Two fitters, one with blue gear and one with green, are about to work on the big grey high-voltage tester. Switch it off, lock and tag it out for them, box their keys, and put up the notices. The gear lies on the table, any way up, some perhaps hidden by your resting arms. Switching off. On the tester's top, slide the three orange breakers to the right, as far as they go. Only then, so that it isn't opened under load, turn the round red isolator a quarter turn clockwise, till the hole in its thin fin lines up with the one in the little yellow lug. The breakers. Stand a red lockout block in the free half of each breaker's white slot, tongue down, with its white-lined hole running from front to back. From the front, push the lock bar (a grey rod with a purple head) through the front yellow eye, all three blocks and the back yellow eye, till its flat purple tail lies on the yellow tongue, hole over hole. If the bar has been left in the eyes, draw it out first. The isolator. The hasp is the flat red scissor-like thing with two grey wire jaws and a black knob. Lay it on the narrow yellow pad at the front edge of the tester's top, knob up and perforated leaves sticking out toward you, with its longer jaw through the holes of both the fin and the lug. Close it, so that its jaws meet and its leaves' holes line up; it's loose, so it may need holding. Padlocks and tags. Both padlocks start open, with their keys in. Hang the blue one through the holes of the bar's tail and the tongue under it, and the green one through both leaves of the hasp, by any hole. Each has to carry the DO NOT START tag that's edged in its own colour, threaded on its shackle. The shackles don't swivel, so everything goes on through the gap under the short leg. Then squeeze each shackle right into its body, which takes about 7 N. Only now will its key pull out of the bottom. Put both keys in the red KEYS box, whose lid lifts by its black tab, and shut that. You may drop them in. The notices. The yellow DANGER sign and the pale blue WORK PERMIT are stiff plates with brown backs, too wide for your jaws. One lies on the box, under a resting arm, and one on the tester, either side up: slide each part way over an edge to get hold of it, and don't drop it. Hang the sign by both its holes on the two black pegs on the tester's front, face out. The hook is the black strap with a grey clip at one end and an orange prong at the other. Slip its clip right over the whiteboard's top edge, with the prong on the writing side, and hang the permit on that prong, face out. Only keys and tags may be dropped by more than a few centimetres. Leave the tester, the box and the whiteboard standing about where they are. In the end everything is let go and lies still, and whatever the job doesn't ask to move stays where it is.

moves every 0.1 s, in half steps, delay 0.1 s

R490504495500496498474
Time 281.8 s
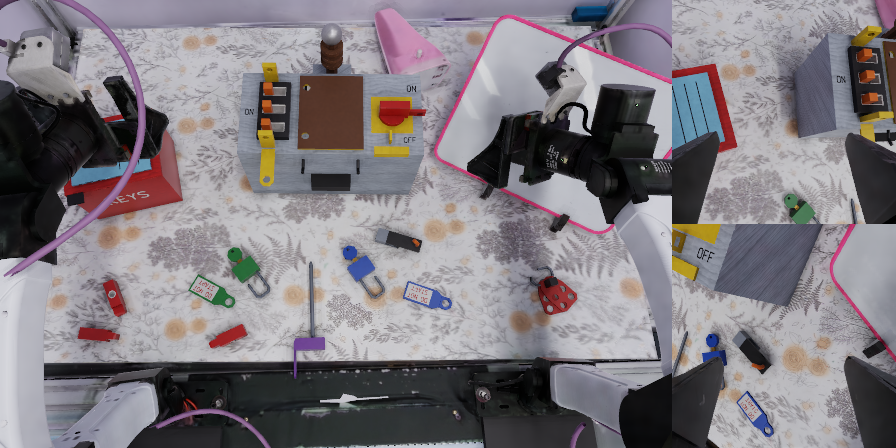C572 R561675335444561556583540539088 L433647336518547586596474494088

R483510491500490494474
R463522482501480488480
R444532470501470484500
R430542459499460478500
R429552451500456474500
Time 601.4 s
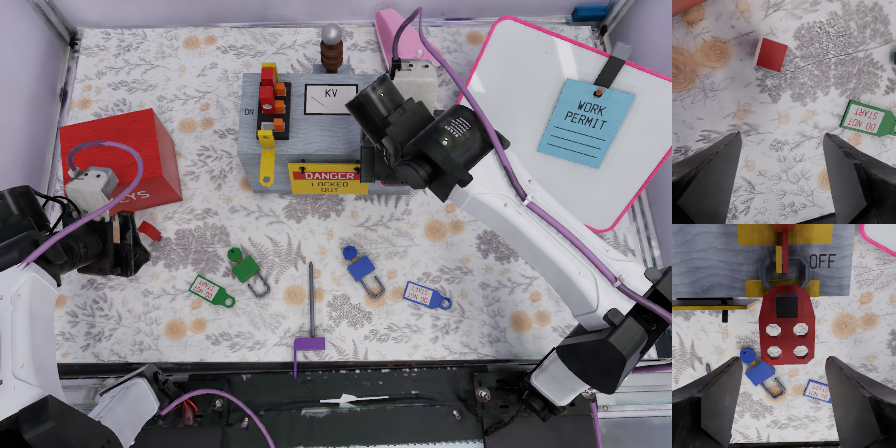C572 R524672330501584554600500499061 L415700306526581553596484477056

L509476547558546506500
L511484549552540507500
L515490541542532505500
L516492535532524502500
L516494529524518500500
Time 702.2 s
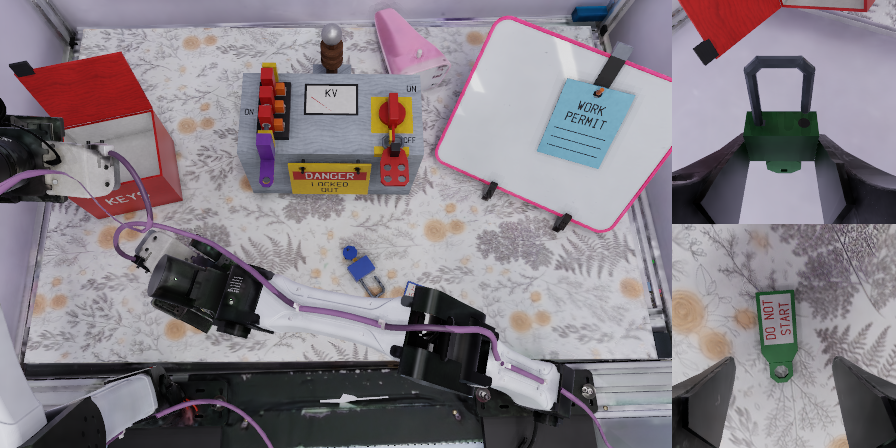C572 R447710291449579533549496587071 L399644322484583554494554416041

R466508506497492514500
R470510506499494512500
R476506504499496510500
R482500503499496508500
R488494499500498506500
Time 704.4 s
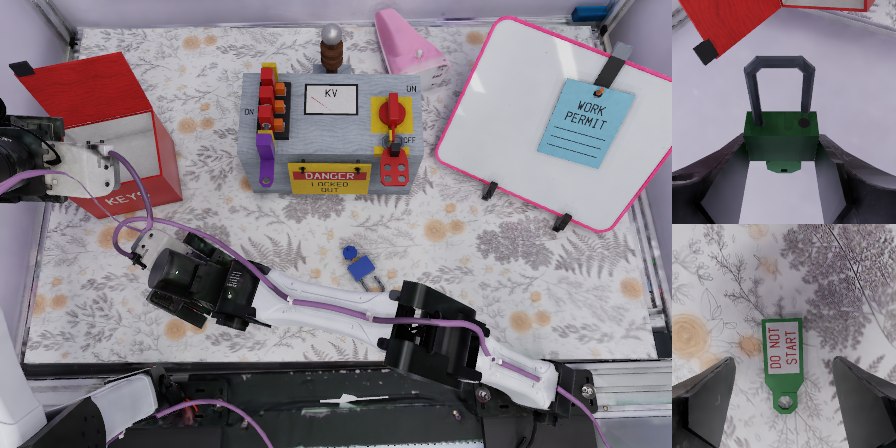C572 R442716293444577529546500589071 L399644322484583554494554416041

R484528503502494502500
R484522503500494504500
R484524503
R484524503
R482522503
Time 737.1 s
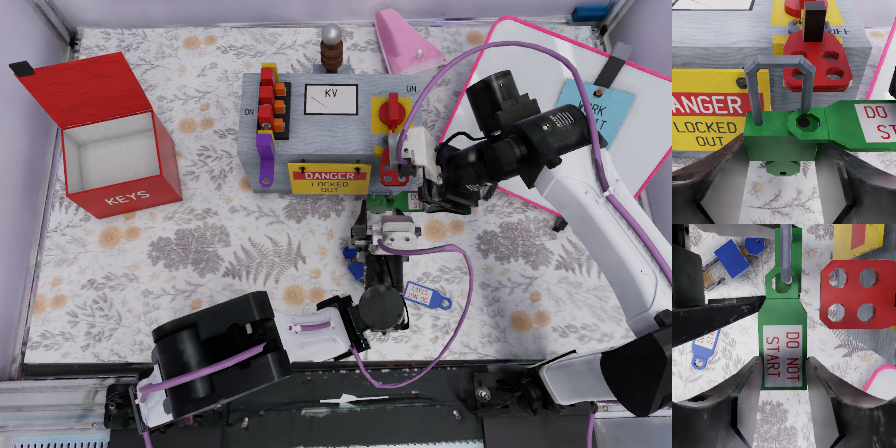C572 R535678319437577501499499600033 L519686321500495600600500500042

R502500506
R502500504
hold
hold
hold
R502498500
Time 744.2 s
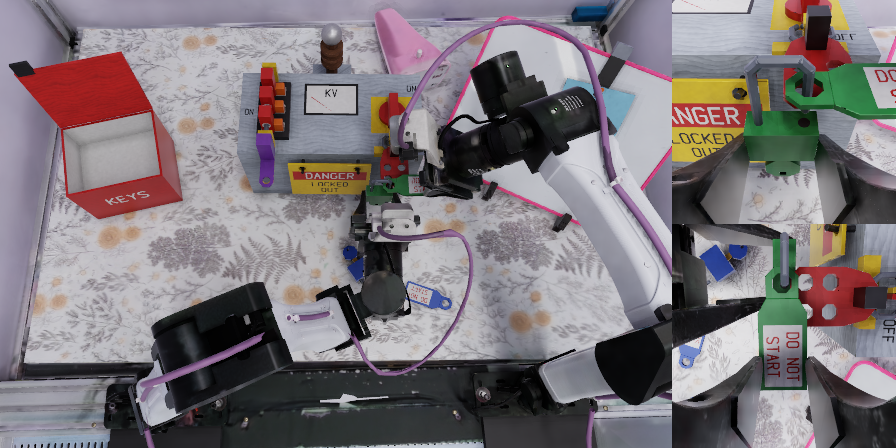C572 R534673323436577504500495600033 L518687326500496600600500500042

R500496500 L498494500
R500496498 L498492500
R500496498 L498490500
R500496498 L498488500
R500496498 L498484500
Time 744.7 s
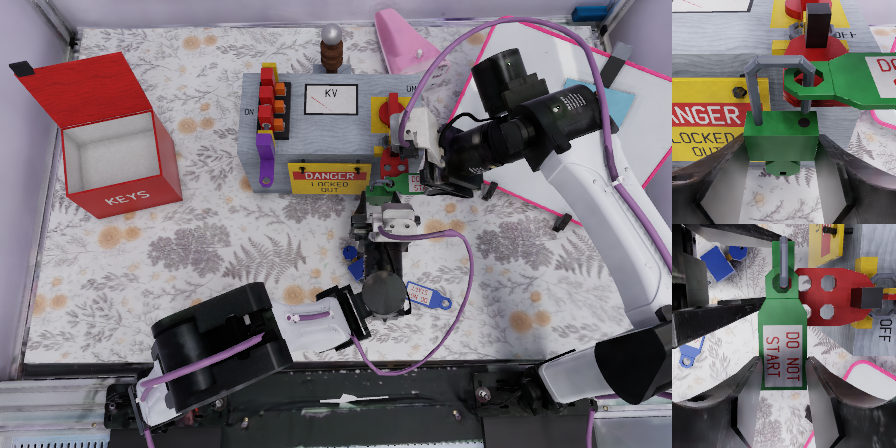C572 R534672323436577504500495600033 L518688326500497600600501500042

L498484500
L498484500
L498484500
L498482500
L498484500
L498484500
L498484500
L498486500
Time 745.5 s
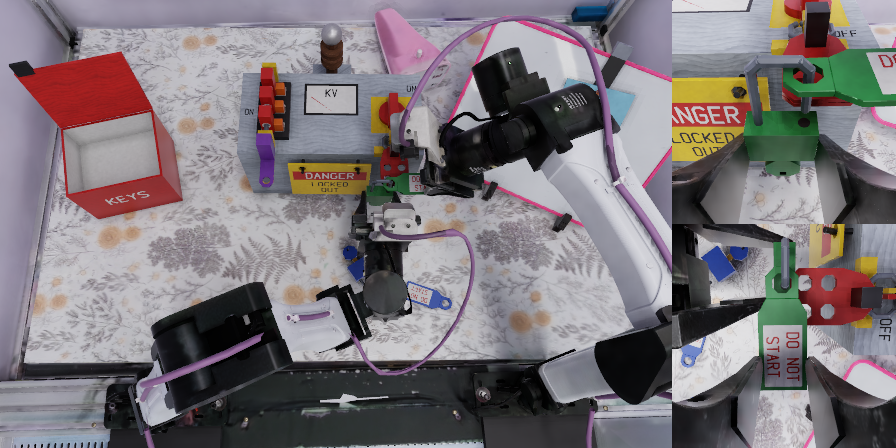C572 R534672323436577504500495600033 L518687326500497600600501500042

L498490500
hold
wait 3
R500500502 L500502502
R500500504
R500500506 L500500504
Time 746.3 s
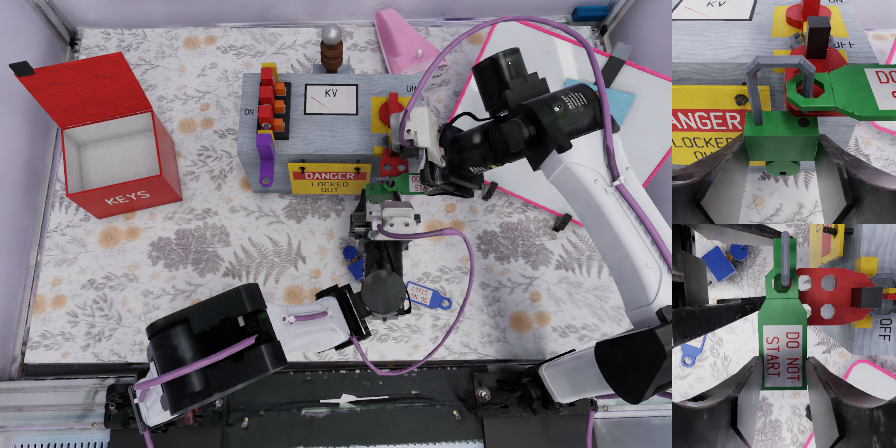C572 R534672323436577504500495600033 L518685326500496600600500500042

R499500508 L500500506
R499498508 L502500506
R499498508 L502502506
R502498506 L504502504
R502500506 L504504504
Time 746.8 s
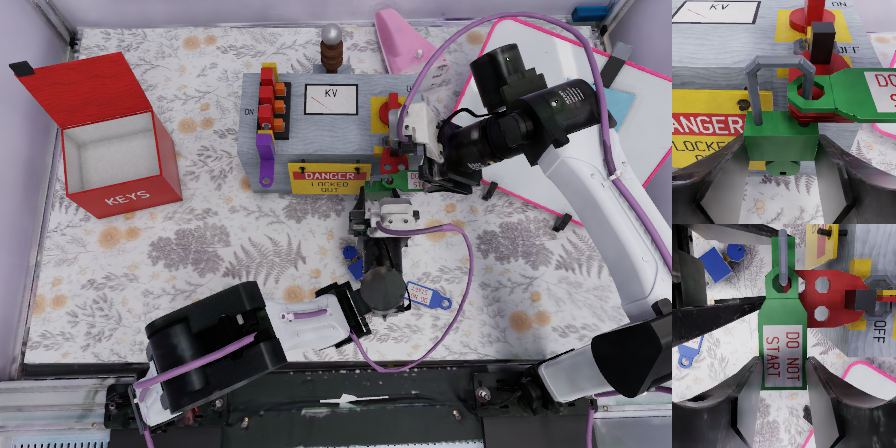C572 R534672325436577503500495600033 L518685327499496600600499501042

R502500506 L504504506
R502498506 L504504506
R502498506 L504504506
R502498506 L506504504
R502498506 L508504505
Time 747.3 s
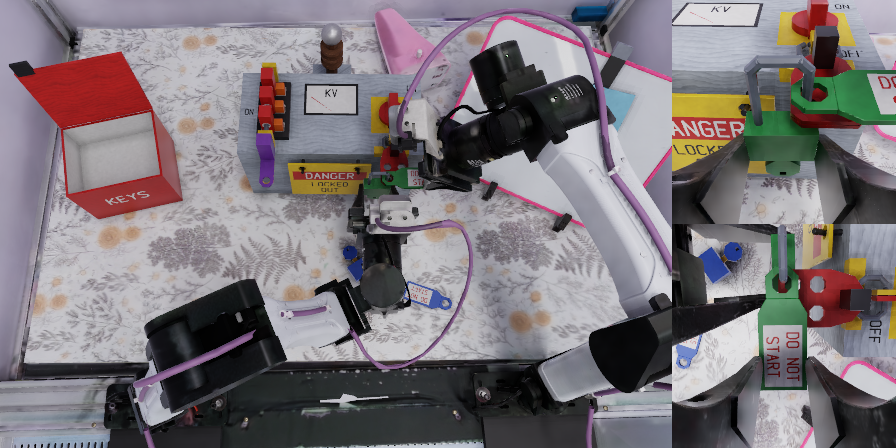C572 R534672326436577504500496600033 L517685328499496600600500501042

R502498506 L508504506
R502498506 L506504506
R502498506 L506506506
R502498506 L506508506
R502498506 L506506506
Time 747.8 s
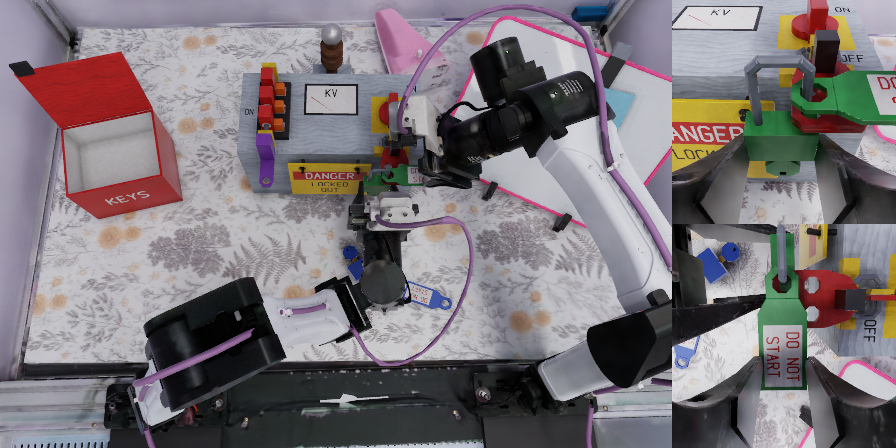C572 R534672327436577504501496600033 L517684329499496600600500501042

R500498504 L508506505
L506508502
L508508501
L506508500
L506508500
L506508500
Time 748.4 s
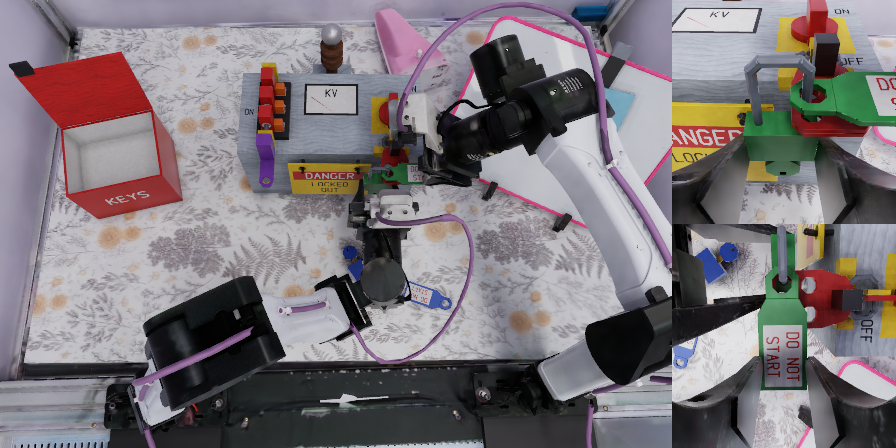C572 R534671327436577504500496600033 L518684329499496600600500501042

L504508500
L502508500
L502508500
L502508500
L500508500
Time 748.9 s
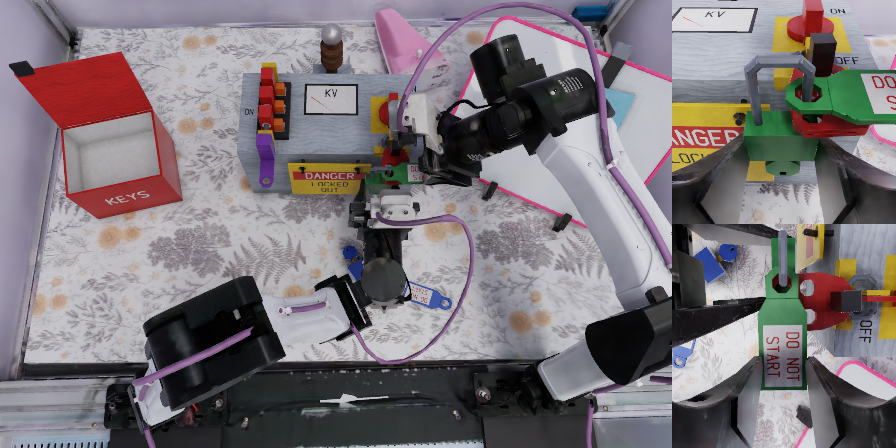C572 R534671327436577504500495600033 L518684329500496600600499500042

L500508500
L500508500
L500506500
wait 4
R502500500 L502500498
R504502500 L502502498
R504502500 L504502498
R506502498 L504502498
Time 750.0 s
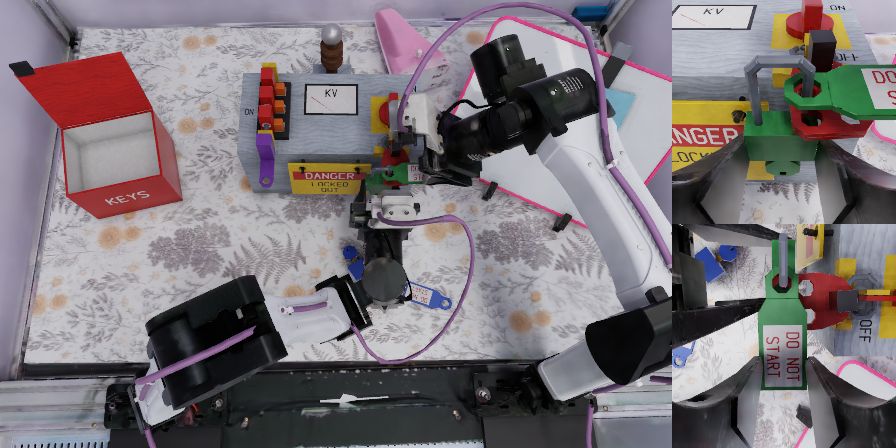C572 R534671328436577504500495600033 L518685330500496600600500500042

R504502498 L506502498
R504504496 L506502496
R504504496 L504502496
R504504496
R502504496
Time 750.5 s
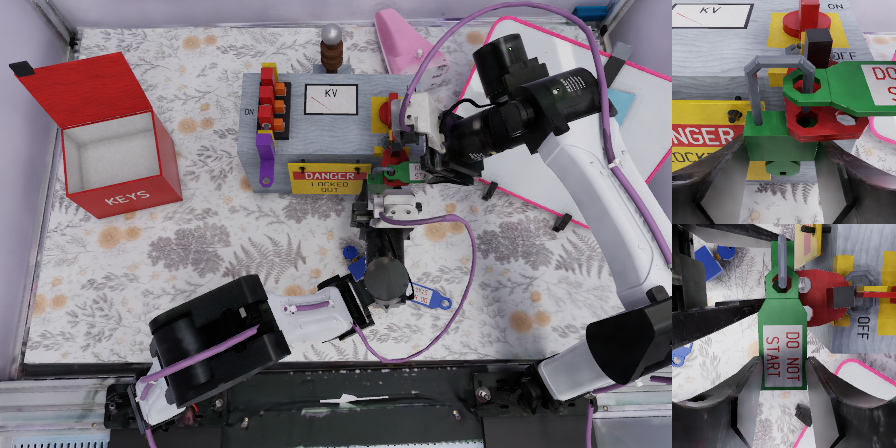C572 R535671328436577504500495600033 L519686330500496600600500500042

R502504496
R502504494
R502504494
R502504494
R502504494
R502502496
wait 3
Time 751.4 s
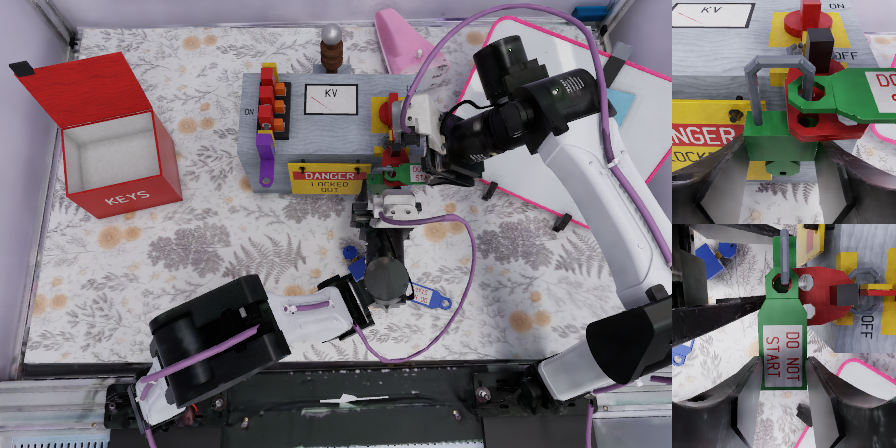C572 R535672328436577503500496600033 L519686330500496600600500500042

hold
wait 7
R500498498 L502500498
hold
L502500496
hold
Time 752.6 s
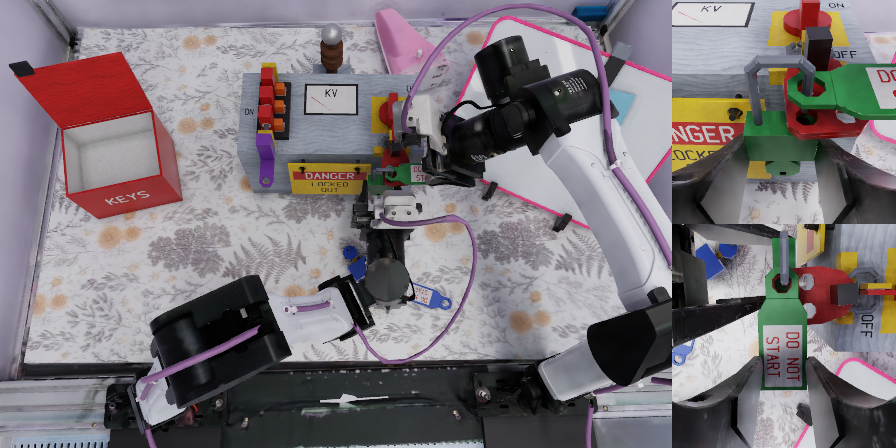C572 R535672327436577504500495600033 L519686329500496600600500500042

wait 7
R498502502 L500502500
R498504502 L500504500
R498506502 L500506500
R498506502 L500508500
R500506504 L500506500
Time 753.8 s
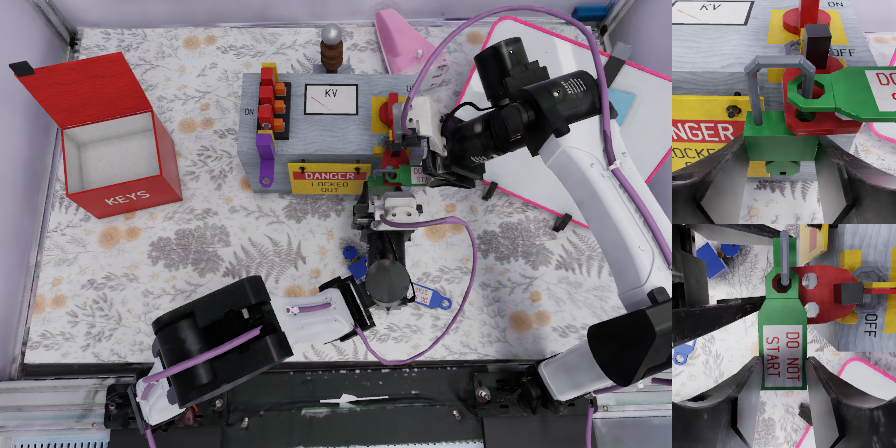C572 R535673327437577503500496600033 L519686329499496600600499501042

R498504506 L500506500
R498504506 L500506500
R498502506 L498506500
R498502506 L498506500
R497502508 L498506500
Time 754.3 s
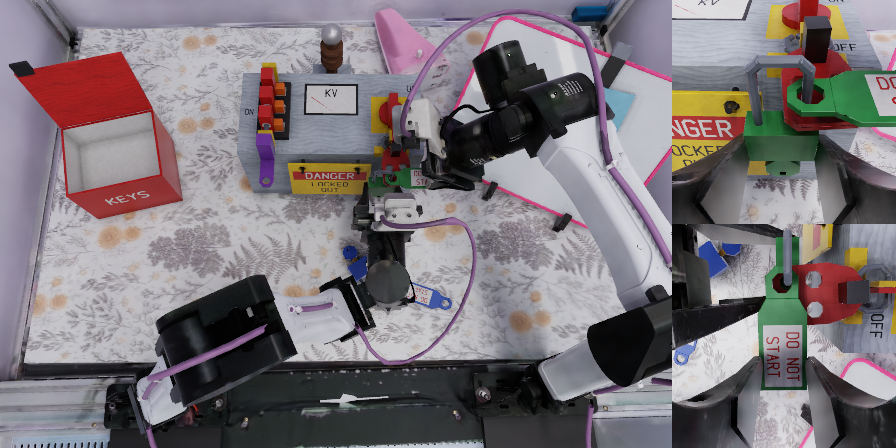C572 R535674326437577502500497600033 L519687329499496600600499501042

R498502506 L498506500
R498502506 L498508500
R498500506 L498506500
R498498506 L498506500
R498496506 L498504500
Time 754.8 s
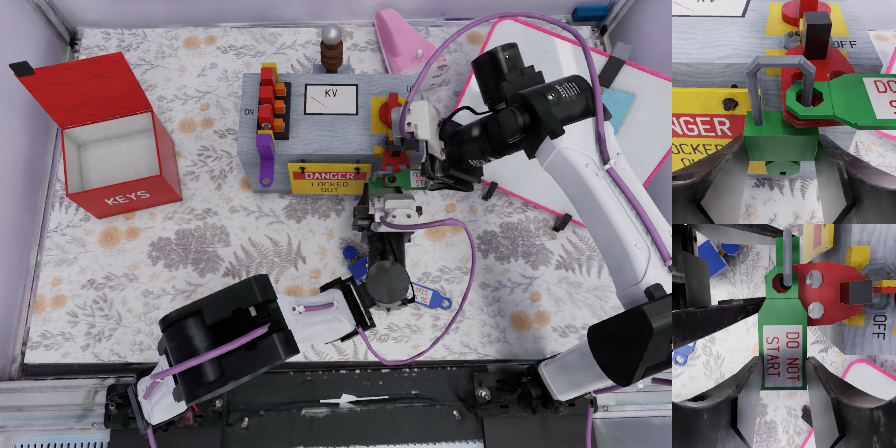C572 R535675327437578502500497600033 L520688329499496600600499501042

R498496506 L498504500
R498496506 L498504500
R498496506 L498504500
R498498504 L498504500
hold
hold
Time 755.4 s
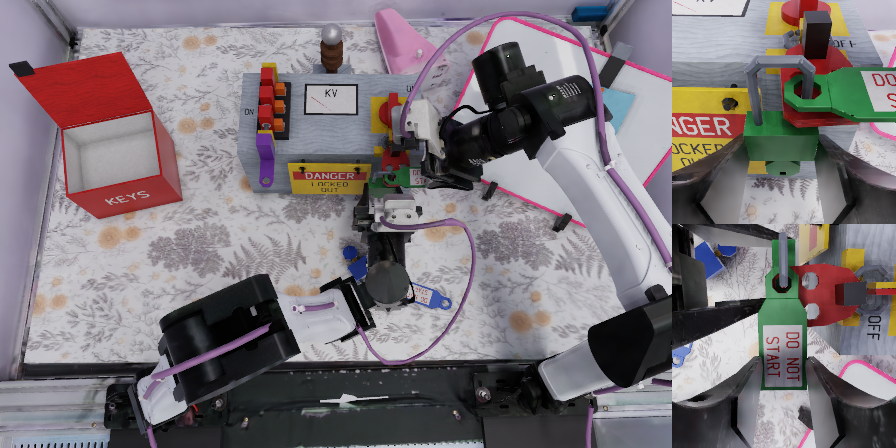C572 R535674327436577503500495600033 L520688329499496600600499501042

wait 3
R500502500
R500506502500500498490
R500506502500500498514
R502506502500500498513
R502504502500500498512
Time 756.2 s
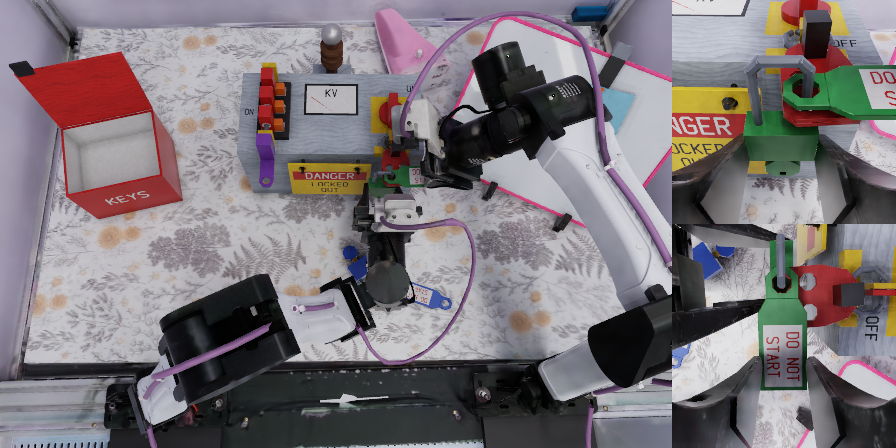C572 R535675328436577504500495600044 L520688329499496600600499501042

R502504502
R502504500
R504504502
R502504502
R510488501
R514472499
R520450499
R522436499500500500500
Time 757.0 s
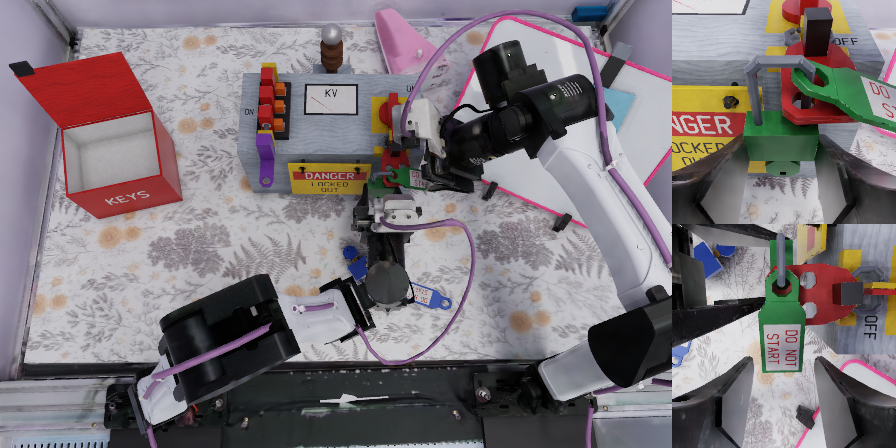C572 R535673328436577504500494600045 L519688329499496600600500501042

R490456501499502514500
R456486499494500526500
R450508495490500523500
R440502500496500530481
R434490502500498532482
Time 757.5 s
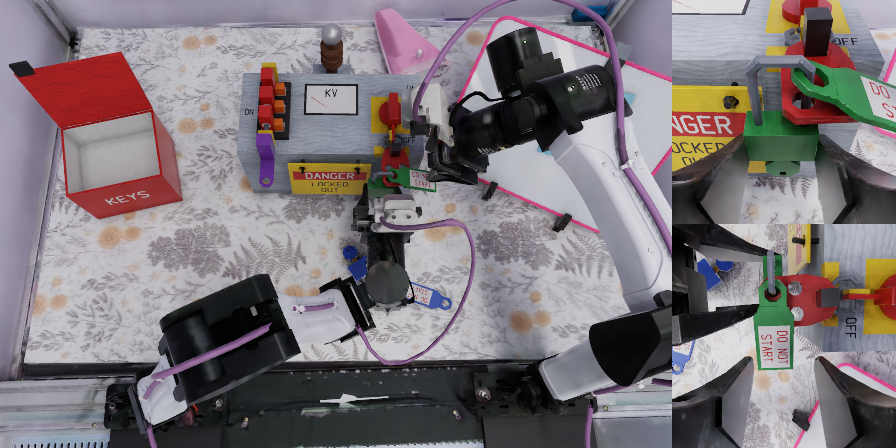C572 R533668329430571506502494600041 L519688329499496600600500501042

R438488500502498532486
R442484500502498530500
R448482499502496526500
R452482497502496524500
R458484497501496522500
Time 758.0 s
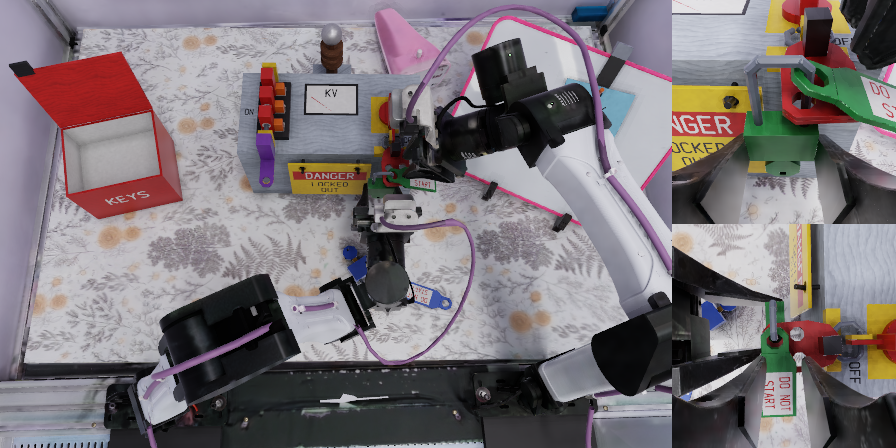C572 R525669329421561505502494600027 L519688329499496600600500501042

R466486496501496518500
R470486496501496516500
R470486494501496516500
R469488490499496516500
R473488490499496514500
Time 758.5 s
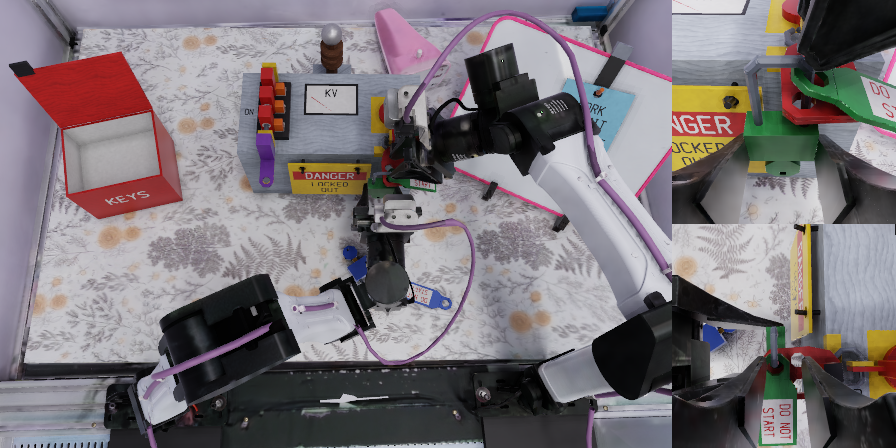C572 R521669328417555504501495600027 L519688329499496600600500501042

R478486493499496512500
R484486495499496508500
R488486495500498506500
R490488495
R490490495
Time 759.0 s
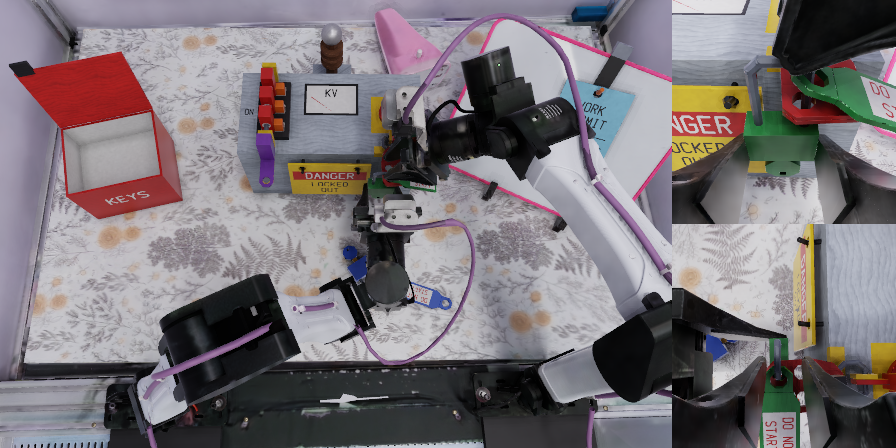C572 R519669328415552503501496600027 L519688329499496600600500501042

R490490495
R494492496
R496494498
hold
hold
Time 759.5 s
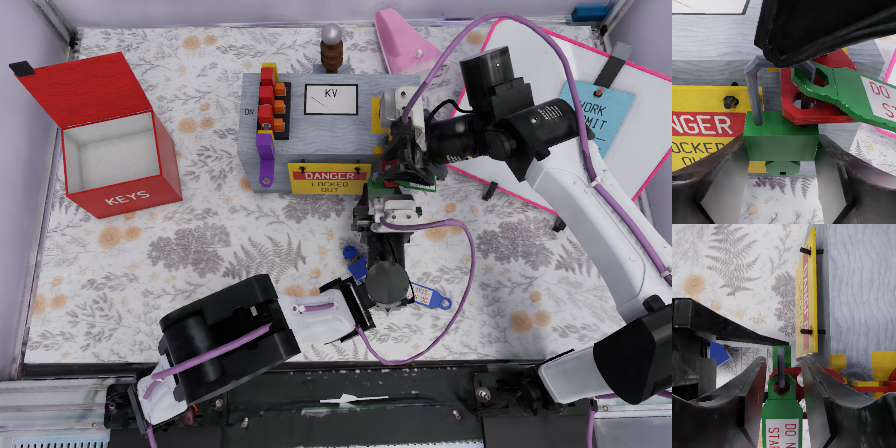C572 R518668327414551502500496600027 L519688329499496600600500501042

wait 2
R500506500
R498508500
R498512500
R498516498
R498518500498498500500
R498518500
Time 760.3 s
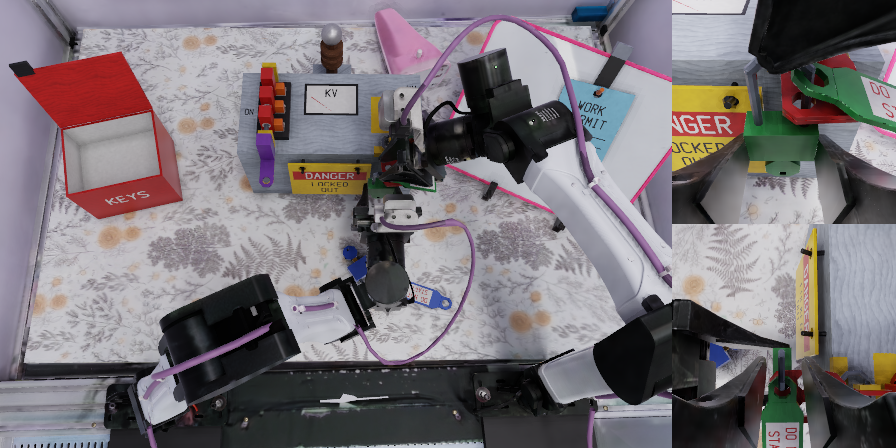C572 R518669327414551502500496600027 L519688329499496600600500501042

R498516500
R496520500
R498518500
R498512500
R500510502
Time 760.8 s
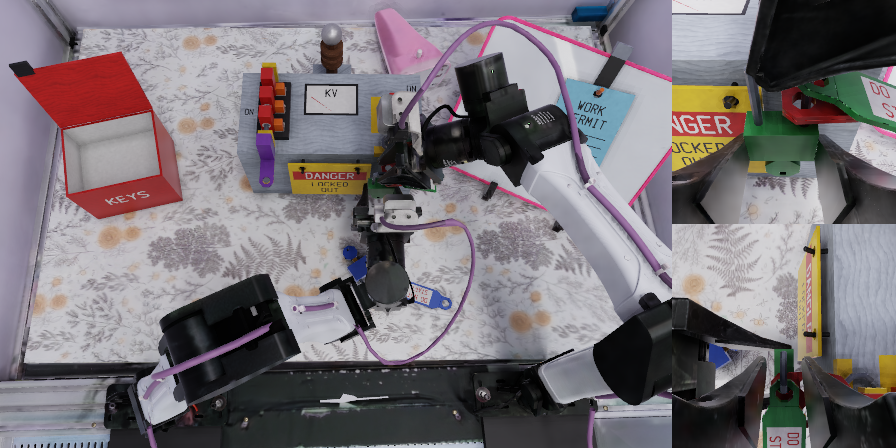C572 R517670327414550502499496600027 L519688329499496600600500501042

R500510500
R500510500498500500473
R500510500498500500473
R500508500498500500482
R500506500
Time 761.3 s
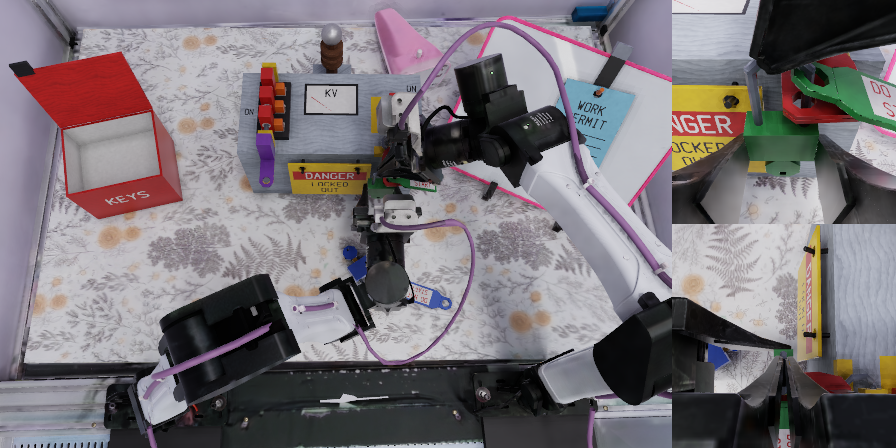C572 R517671327413550502499496600004 L519689329499496600600500501042

R500504500
R500504500
R500508500 L500494500
R500510500 L500490500
R500512500 L500486500
R502514502 L502482500
R502516502 L502478500
R502518502 L504472500
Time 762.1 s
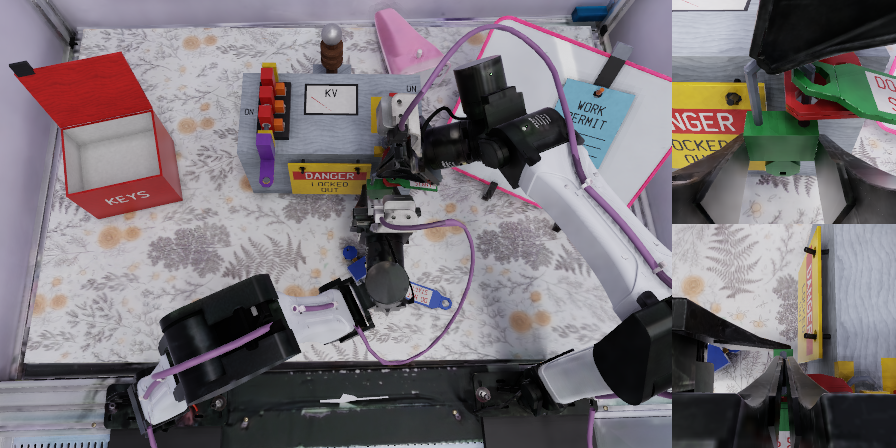C572 R517671327413549501499496600004 L519689329499497600600501501042

R504520502 L504468500
R504522502 L506462500
R504522502 L506458500
R504524502 L508452501502502494490
R504522502 L508450501503502492490
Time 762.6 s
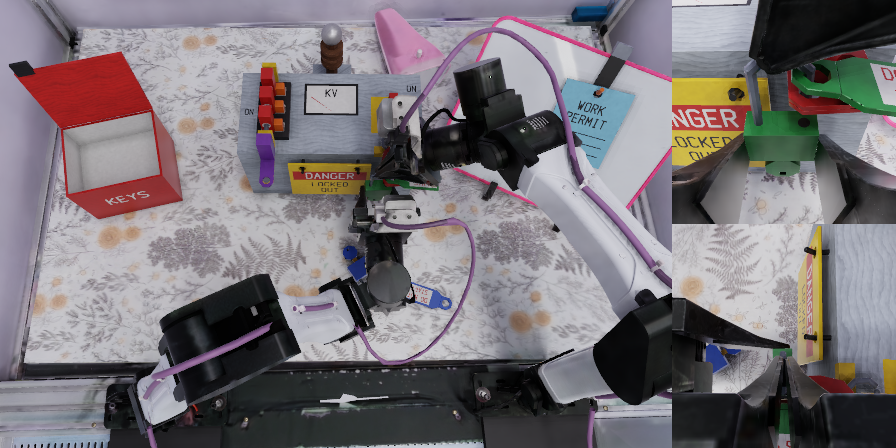C572 R517672327412548501499495600004 L518690329498498600600504502042

R504520500498502494497 L510448501505502490490
R504516500498502494497 L510446501505504490490
R504516500498502494497 L510444501505504488490
R504516500498502494497 L510444501505504488490
R504516500498502494497 L510444501507504488490
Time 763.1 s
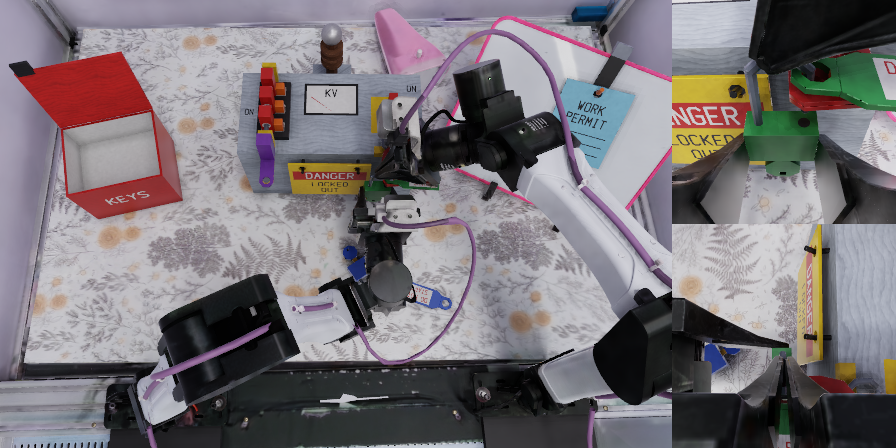C572 R516673327412548501499495600004 L518691329498499600600506503042

R504516500498502494497 L512446501507504488490
R506518500496502494497 L514448501507504486490
R506518500496502494497 L514452501507504486490
R508518501496502494497 L514458501507504484490
R508518501496502494497 L514466503507502486490
